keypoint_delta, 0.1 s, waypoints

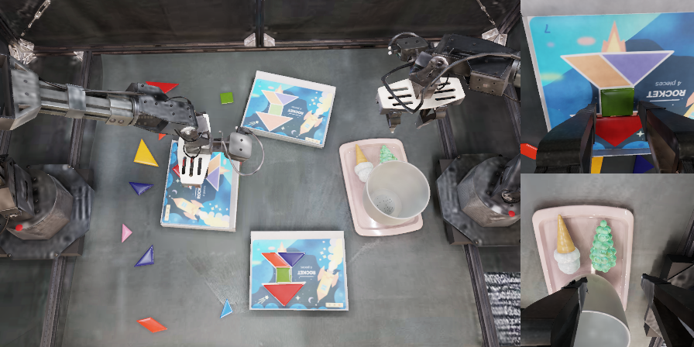R 294 774 414, 2 100 -2, 99 -2 12, 45. L -134 880 362, -2 100 0, -2 0 -100, 35. Camera 918, 0 93 37, 100 0 0

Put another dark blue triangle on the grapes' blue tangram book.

R500500501497501497506500498 L494477498502499505503499496
